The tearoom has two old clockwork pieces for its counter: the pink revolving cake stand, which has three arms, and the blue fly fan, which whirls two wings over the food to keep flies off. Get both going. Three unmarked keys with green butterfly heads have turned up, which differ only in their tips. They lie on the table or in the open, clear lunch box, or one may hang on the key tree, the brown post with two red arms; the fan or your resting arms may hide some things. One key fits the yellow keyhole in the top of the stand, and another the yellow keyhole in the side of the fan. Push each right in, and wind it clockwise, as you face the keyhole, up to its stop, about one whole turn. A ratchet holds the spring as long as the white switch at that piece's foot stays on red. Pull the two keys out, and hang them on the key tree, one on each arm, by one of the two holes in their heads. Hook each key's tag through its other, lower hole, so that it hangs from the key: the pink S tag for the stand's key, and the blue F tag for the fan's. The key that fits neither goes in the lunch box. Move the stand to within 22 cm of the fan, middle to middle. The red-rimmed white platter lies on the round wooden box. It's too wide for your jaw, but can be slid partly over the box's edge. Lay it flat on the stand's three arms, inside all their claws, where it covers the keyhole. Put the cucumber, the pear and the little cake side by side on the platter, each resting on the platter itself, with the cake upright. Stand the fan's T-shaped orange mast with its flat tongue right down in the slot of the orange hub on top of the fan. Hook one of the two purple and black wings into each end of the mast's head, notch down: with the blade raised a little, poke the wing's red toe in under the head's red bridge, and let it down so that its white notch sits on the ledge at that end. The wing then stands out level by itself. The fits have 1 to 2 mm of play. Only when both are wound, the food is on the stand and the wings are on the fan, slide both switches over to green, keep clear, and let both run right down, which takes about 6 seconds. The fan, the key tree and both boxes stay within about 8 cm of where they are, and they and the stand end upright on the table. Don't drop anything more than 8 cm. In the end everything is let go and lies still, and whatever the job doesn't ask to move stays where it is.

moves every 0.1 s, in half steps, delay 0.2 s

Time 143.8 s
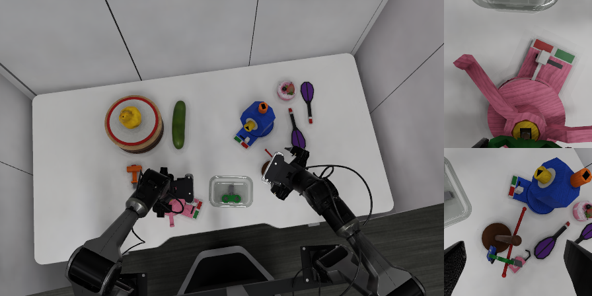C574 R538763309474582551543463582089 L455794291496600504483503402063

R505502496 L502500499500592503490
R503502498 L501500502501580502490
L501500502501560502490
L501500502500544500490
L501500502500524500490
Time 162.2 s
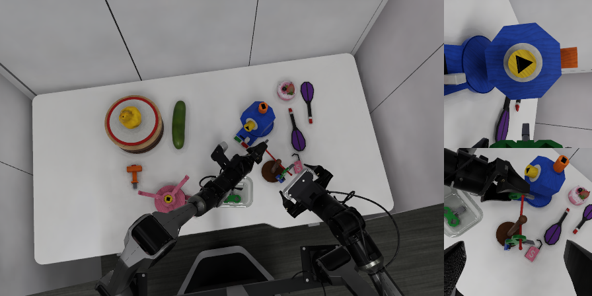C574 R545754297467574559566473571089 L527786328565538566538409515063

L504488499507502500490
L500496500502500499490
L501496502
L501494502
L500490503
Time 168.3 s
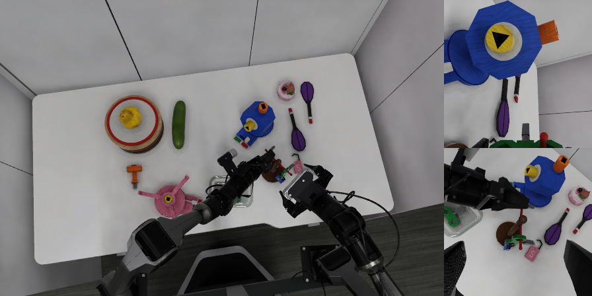C574 R545754297467574559566473571089 L532785322564538566548412504063

L501506502
L501506502
L500508503
L500508503
L500506503
L500504503
L501504502
L501504502
L500504503
L500504503
L500504503
L500504503
L500504503
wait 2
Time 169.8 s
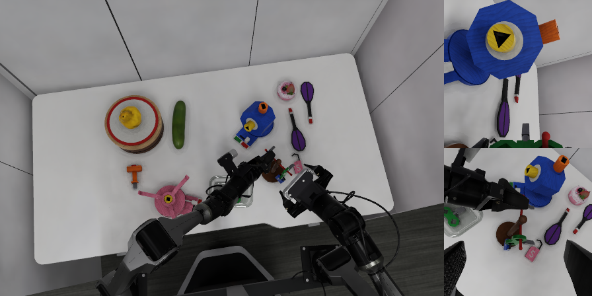C574 R545754297467574559566473571089 L532786322564538567548412504063

hold
hold
hold
L500500500499500498514
L500500500499500498513
L501500502499500498509
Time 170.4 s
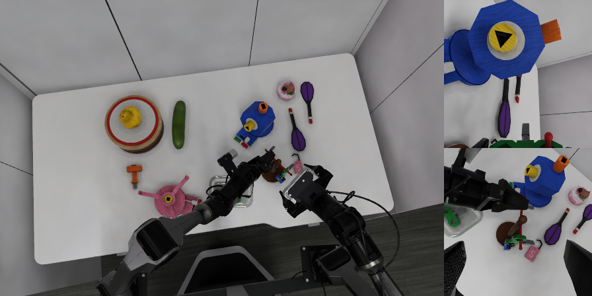C574 R545754297467574559566473571089 L532786323564538567548412504065

hold
hold
hold
L490496490
L481492479
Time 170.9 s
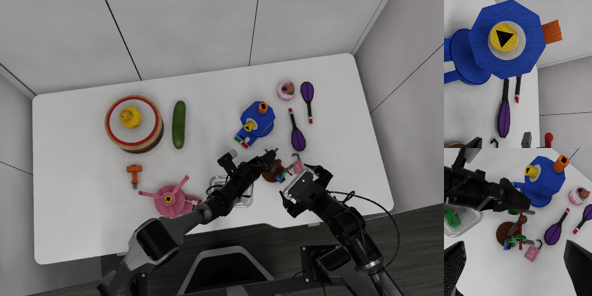C574 R545754297467574559566473571089 L532786323564538567547412504074

L473488468
L469480463
L477478467
L484482472
L491488482
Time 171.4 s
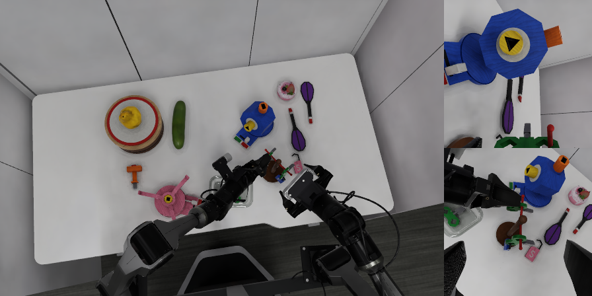C574 R545754297467574559566473571089 L527784318564538567548412505074

L496492488
L500494490
L501494492
L501496492
L501496492
L500496493
L500496493
L500496493
L500496493
L500496493
L500496493
L501496494
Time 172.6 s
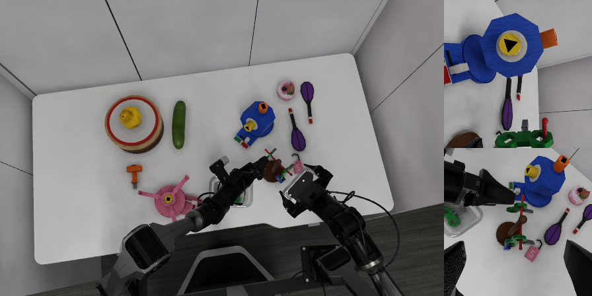C574 R545754297467574559566473571089 L526784317564538567547412504074

L502498496
hold
hold
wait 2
R507508510489508499460
R512516519478516497460
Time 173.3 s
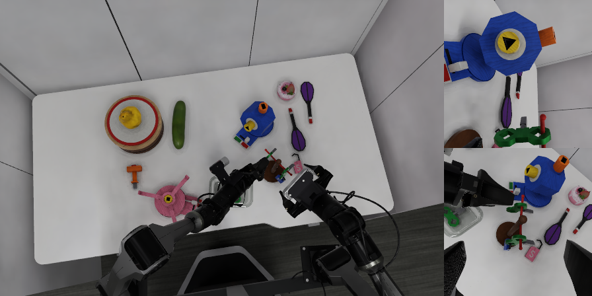C574 R545754297467574559566473571089 L526783316564538567547412504074

R521534544461530495461
R530552565450542493480
R541568590445552494493
R548576605446558496500
R554590610449560496500
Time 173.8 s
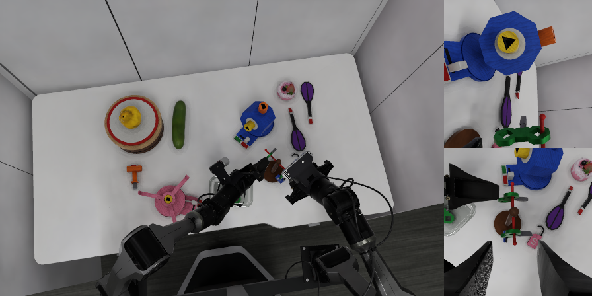C574 R549761306480588544578487561037 L526783316564538567547412504074

R557594607453560498500
R555614581452550499500
R550630555447542500500
R538632516446526501500
R525626491447516503500
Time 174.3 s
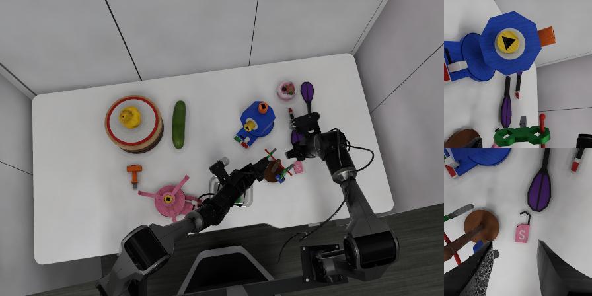C574 R559782326494599515596502529037 L526783316564538567547412504074

R514602472454506505500
R507584467459500506500
R505556471471498505500
R503540475478498504500
R503520485487498503500
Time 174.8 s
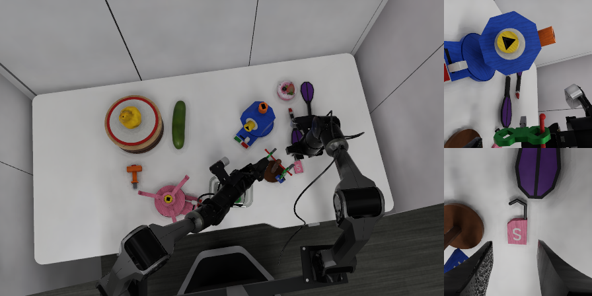C574 R562803322492599485597511521037 L526783316564538567547412504074

R503510490492498503500
R502502493
R504502495
R505502494
R505502494
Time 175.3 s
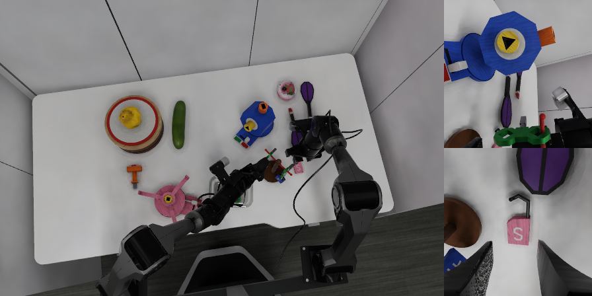C574 R561805321490598481597513521037 L526783316564538567547412504074

R505502494
R505502494
R504502492
R502502493
R502502493
R502502493
R502502493
R501502494
R502502493
R502502496
R502502496
R502502496
R502502496
R502502496
R500522493
R497544490
R496554488
R495556491
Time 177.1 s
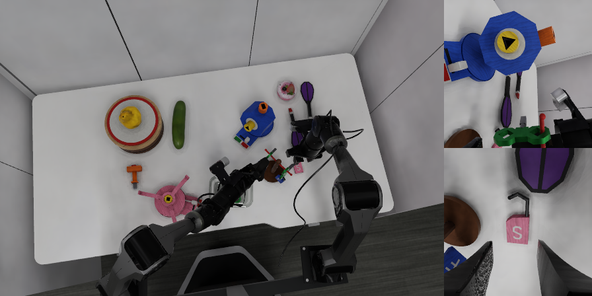C574 R562807319490597479597514521037 L526783316564538567547412504074

R495546494
R495538494
R495524496
R496514498
R496508498
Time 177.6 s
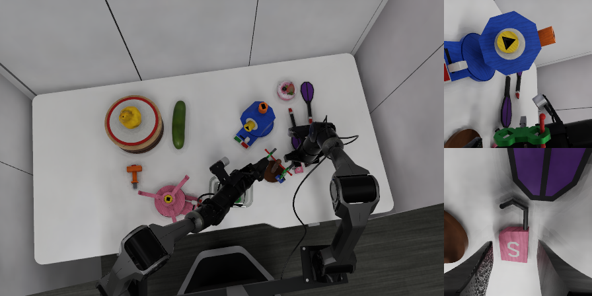C574 R562815318490597480597514520037 L526783316564538567547412504074

R498506497
R496506495
R496504495
R496504498
R496504498
R496504498
R496504498
R498504497
R498504497
R498504497
R497502500
R497502500
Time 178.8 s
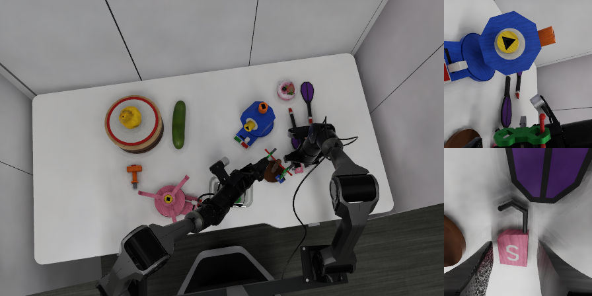C574 R562816318490597480597514520037 L526783316564538567547412504074

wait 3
R499502498502498499471
R499502498502498499471
R500500500502500499482
R499500498499500498482
R500500497499500498482
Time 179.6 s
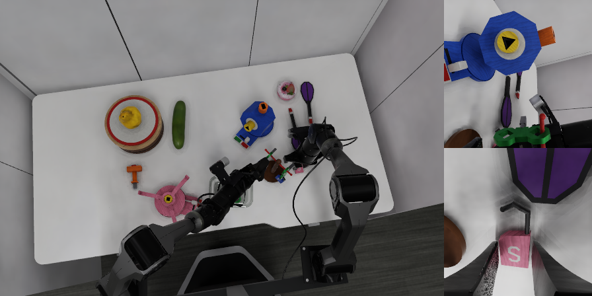C574 R561816318490597480597514521027 L526783316564538567547412504074

R500486497
R500472500
R502466499
R502462499
R501472504
R502480506
R502486506
R502486506
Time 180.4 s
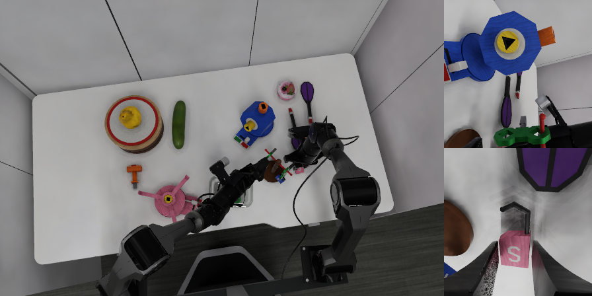C574 R561812317490597479597515521027 L526783316564538567547412504074

R502488506
R502488506
R502488506
R502488506
R502488506
R502490506
R502492503
R503496500
hold
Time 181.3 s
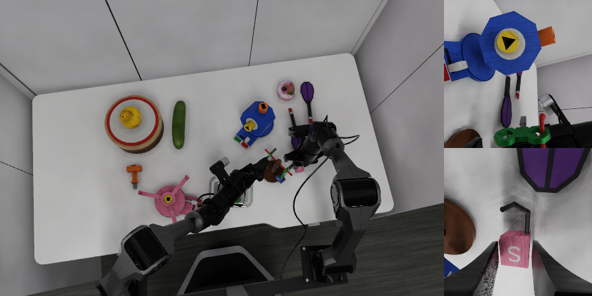C574 R561811318490597480597514520027 L526783316564538567547412504074

hold
hold
R501488514509502498490 L481494512503500513515
R501476527518508497490 L465490524505500524515
R500458546528514496490 L439492539512510551508
R499448561536520498490 L419498549517518575500
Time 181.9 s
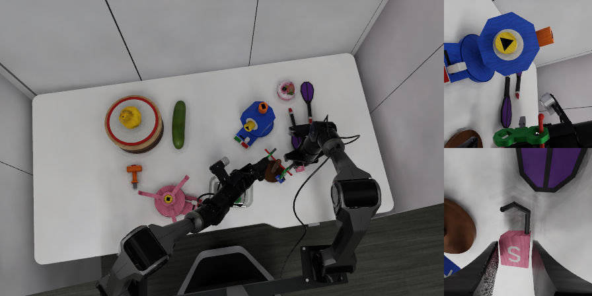C574 R561808320490598484597513519027 L523782317562541567554416501089

R497424578547530499490 L423512547522540594500
R495402589558538501490 L434522538522556601500
R491376593564550508490 L445530530521572597500
R488358593568558513490 L451532525521584593500
R477348575566572530490 L454520525519590574500
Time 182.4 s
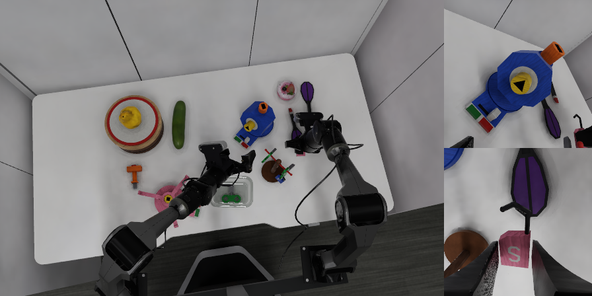C574 R560794333491599515600509502027 L510783326550563559586458472089

R467342558563582545490 L454514525514592557500
R441372518543588566490 L453508518510588535500
R418406482522586581490 L451500515507582520500
R397464438493574583490 L456500506505572506500
R385500412475562582490 L463500501503564498500
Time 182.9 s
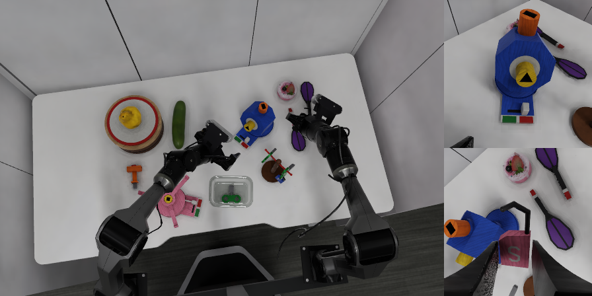C574 R551765342484582555579544458027 L501784331553577536561495421089

R384530392461546568490 L472502494501548494500
R390546383456534554490 L480504490498536494500
R408556387455522537490 L490506490495522494500
R425564389454514523490 L498504491494512495500
R448574409459508506490 L501504494493504498500
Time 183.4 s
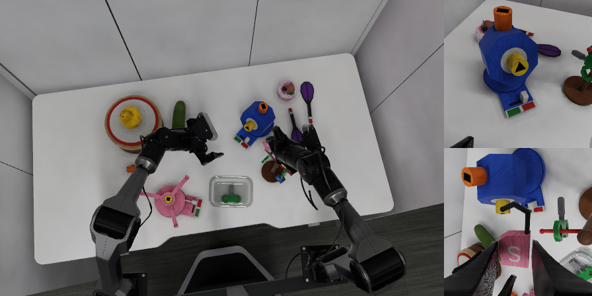C574 R526769319465584542537554424027 L494783332563575521533498406089

R464582427464504492490 L502502496493502498500
R487592460472500476490 L502502496493502498500
R505602484478496464490 L502504496493502498500
R522592506485494461490 L502506496493502498500
R526576521490494465490 L502506496
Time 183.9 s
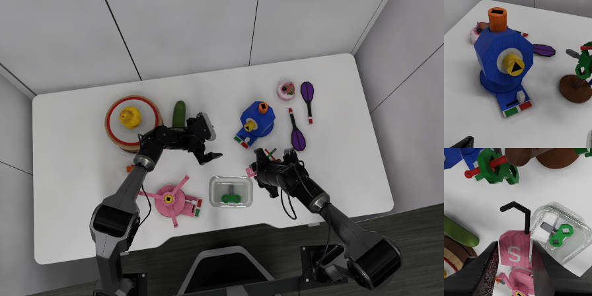C574 R520783307471593524539534415027 L494783332564574520532498405089

R515550526496496475490 L499506496
R505532526498498484490 L499506496
R501518517498500491490 L499504496
R500512510 L501504494494500499500
R501510504 L501504494
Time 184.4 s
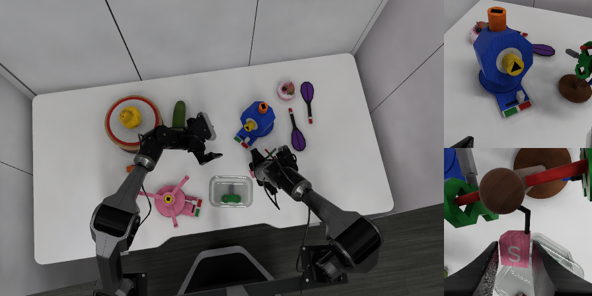C574 R523793311486597521545525414027 L494783332564574519531498405089

R502508503 L502506496493500498500
R501508502 L499506496
R501508502 L499504496
R501508502 L502504496
R501508502 L502504496
R501508502 L499504496
R501506502 L499504496
R501504502 L501506494
R501504502 L501506494
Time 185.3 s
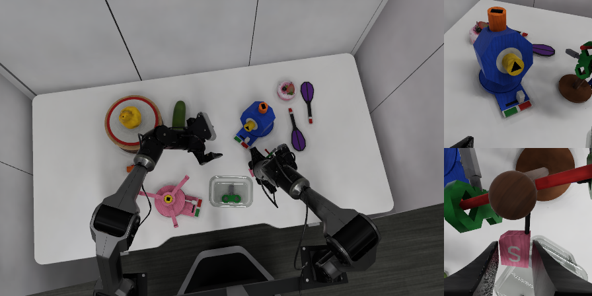C574 R523794311487597520545524414027 L494783332564574519531498405089

R501504502 L499506496
R501504502 L500504497
R501504502 L499504496
R500504500 L499504496
L501504494
L499506496
L500504497
R503504498 L500506497
R509504495498498501490 L501506494
R504504499 L499504496
R502504499 L499504496
L500504497
L501504494
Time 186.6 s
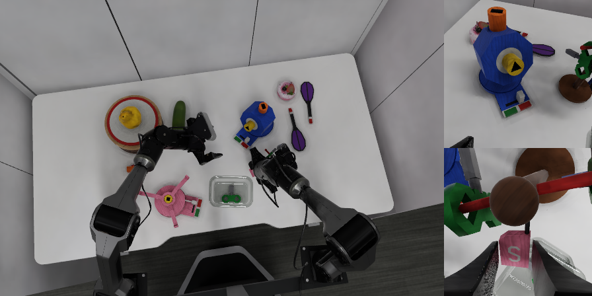C574 R524794312487597520547523415027 L494783332564574519531498405089

L499506496
L499504496
L499504496
L502504496
L499506496
L499504496
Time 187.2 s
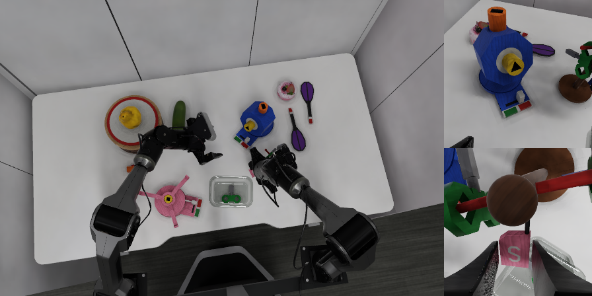C574 R523794311487597519547523415027 L494783332564574519531498405089

L501506494
L500504497
L499504496
L501506494
L501506494
L500504497
L499506496
R497500502 L501506494
R496500505 L500504497
R495498506 L500504497
R492496509 L501504494
R491494512 L499504496
R490494513 L499506496
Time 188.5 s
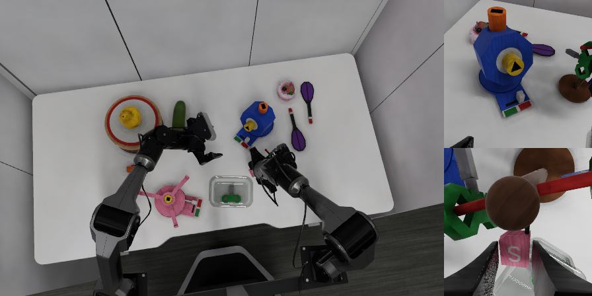C574 R523795312487597519547523415027 L494783332564574519531498405089

R490494510 L501506494
R492494509 L500504497
R492496506501496502490 L501506494
R494496505500492500490 L499504496
R495496504502490499490 L499504496
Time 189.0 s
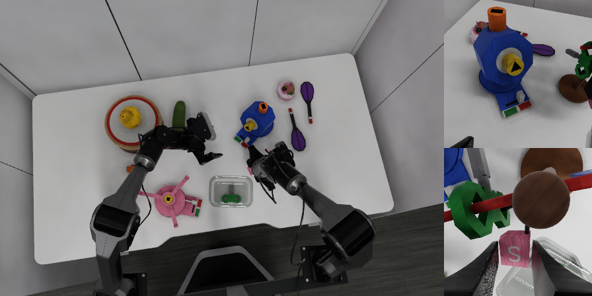C574 R522795313487597519547523415027 L494783332564574519531498405089

R497494502502490499490 L500504497
R497494502500492500490 L500506497
R498494501500492500490 L499504496
R497494502500490500490 L501504494
R497496502502490499490 L499504496
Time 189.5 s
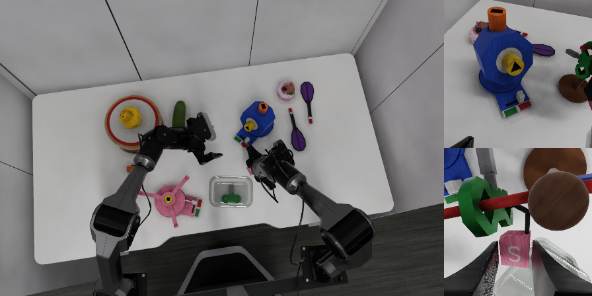C574 R522795313487597518553522418027 L494783332564574519531498405089

R497496502502490499490 L499506496
R497496502499492498490 L502504496
R497494502499490498490 L502504496
R497494502499490498490 L499506496
R496496501500490500490 L499504496
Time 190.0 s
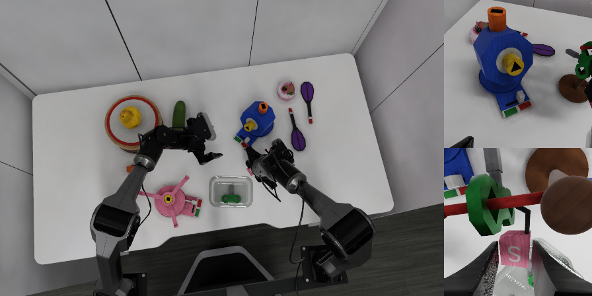C574 R522795313487598516558521421027 L494783332564574519531498405089

R497496502502492499490 L500504497
R497496502 L499506496
R497496502 L499504496
R497496502 L499504496
R497496502 L499504496
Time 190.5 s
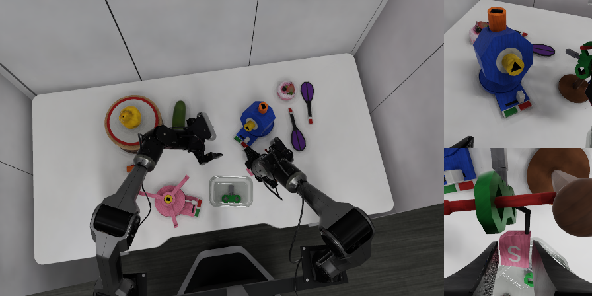C574 R521795313486598515562520424027 L494783332564574519531497405089

R497496502 L499506496
R497496502 L502504496
R498496501 L502504496
L500504497
L500504497
L500504497
L500504497
L500504497
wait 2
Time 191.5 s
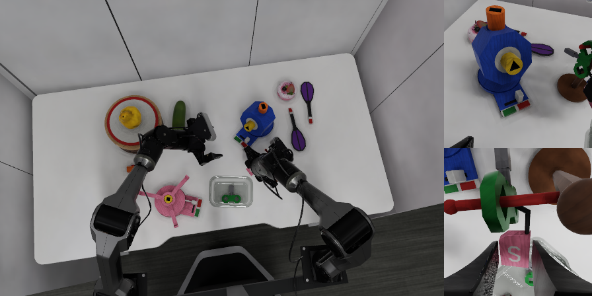C574 R521794313486598515562521424027 L494783332564574518531497405089

hold
hold
hold
hold
hold
R500502500
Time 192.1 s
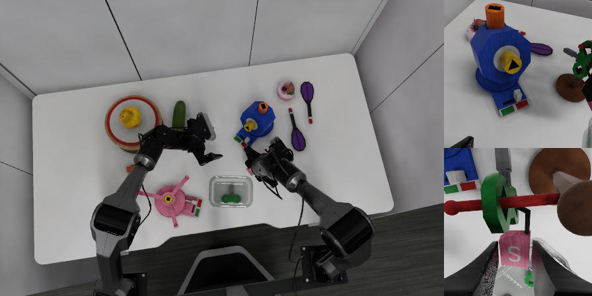C574 R521794313487598516562521424027 L494784332565574517531495405089

R500506500
R500506500
R500506500
R502506499
R502506499
R502506499
R502506499
R500506497
R500506497
R502504499
R502506499
R502506499
R500504497
R499504498
R502504499
R502504499
R502504499498500501514
R500504497498500501510
R499504498500498500507
R499504498
R500504497
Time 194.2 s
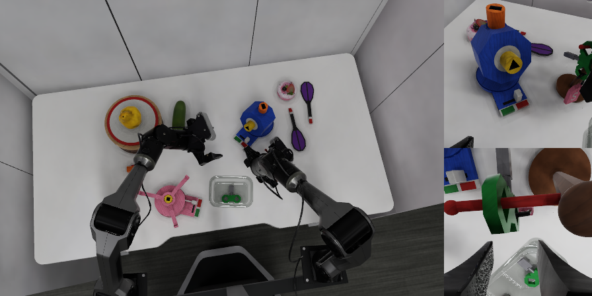C574 R521795313487598515562520424037 L494784332565574517531495405089

R500504497
R502490496
R504476492
R507462490
R507450490
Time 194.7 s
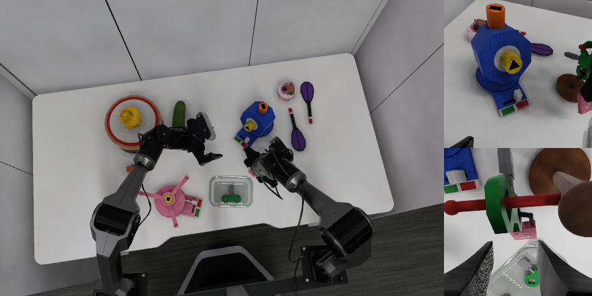C574 R521794313487598516562521424037 L494784332565574517531495405089

R504454492
R502462493
R502476496
R500484497
R499490498
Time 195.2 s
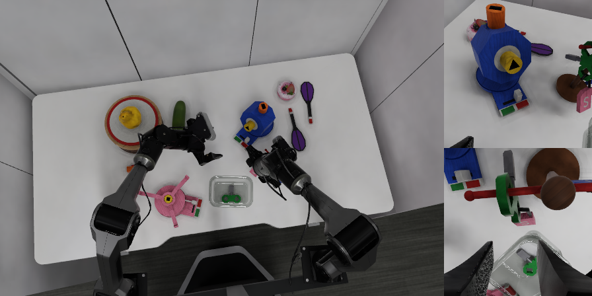C574 R523787311487598515562520424037 L494784332565574517531495405089

R497490500
R498490501
R498490501
R498492501
R497492500
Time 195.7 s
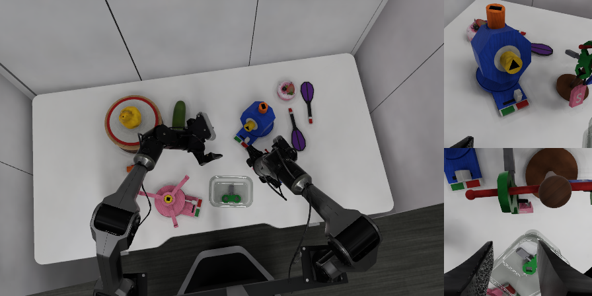C574 R523787311487598515562520424037 L494784332565574517531495405089

R497492500
R497492500
R498492501
R498492501
R500492500
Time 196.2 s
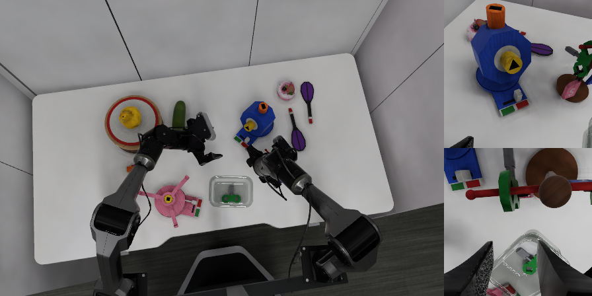C574 R523787311487598515562520424037 L494784332565574517531495405089

R499492498
R499492498
R499494498
R499494498
R499494498
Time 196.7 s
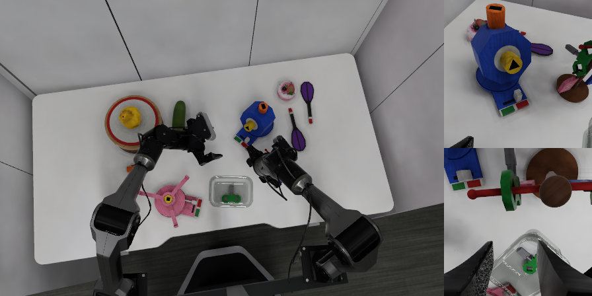C574 R523787311487598515562520424037 L494784332565574517531495405089

R499494498
R498494501
R500496500
hold
hold
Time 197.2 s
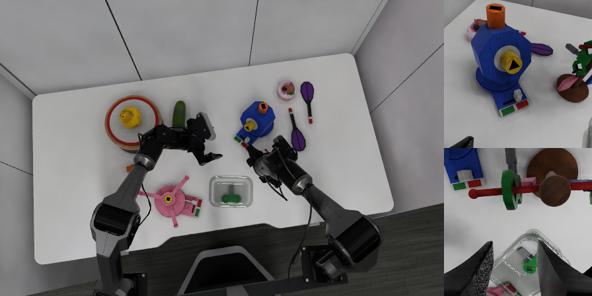C574 R523786311487598516562521425037 L494784332565574517531495405089

hold
hold
hold
hold
hold
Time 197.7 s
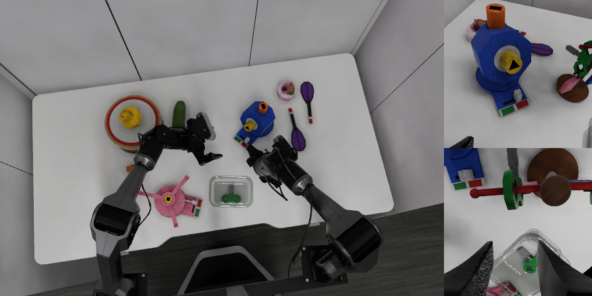C574 R523786311486598516563521425037 L494784332565574517531495405089

hold
L481504495490490503460
L463508488480480503460
L423520476460460510461
L392528467445444517481
L364536461438428527493
L350542459437420533500
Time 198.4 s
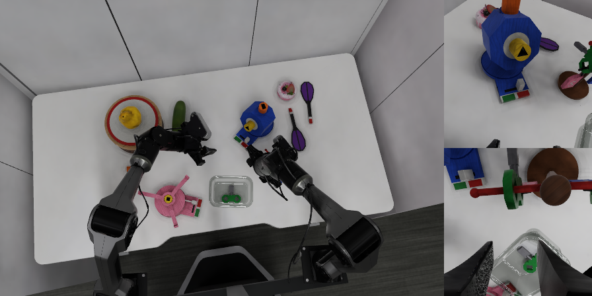C574 R523786311486598516562521425037 L486786329559579515548480415037

L343544454445422540500
L341544451451424545500
L341540448460430546500
L343538447467432548500
L355534450473440544500
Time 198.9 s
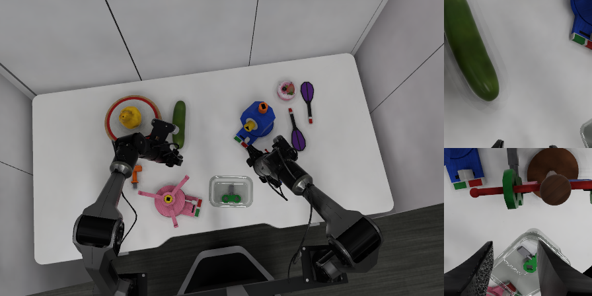C574 R523786311486598516562521425037 L455794321530595505589474463037

L368530453479444541500
L390524458486454534500
L408520465489462529500
L432514474494474522500
L448508482497480515500
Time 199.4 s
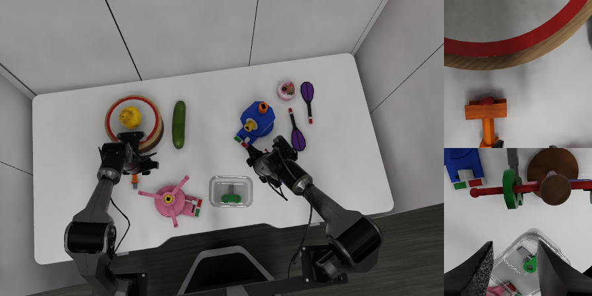C574 R523786311486598516562521425037 L431801313505600496600495502037

L469502489500490510500
L481500495500496507500
L489498499
L492498499
L492498499
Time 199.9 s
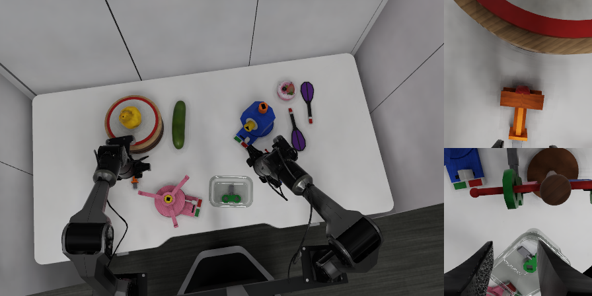C574 R523786311486598516562521425037 L426802311500600494599501511037

L492498499
L492498499
L492498499
L492498499
L494498499
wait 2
